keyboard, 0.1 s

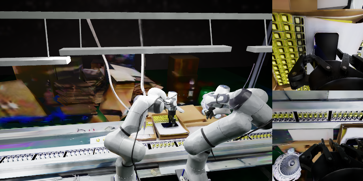R 640 760 1138, -4 97 25, -99 0 -12, 24. L 351 925 1257, 3 99 -14, 15 -14 -98, 78. Camera 1124, 0 40 92, 100 0 0

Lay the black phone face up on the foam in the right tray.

R> x1 L> f2 x40
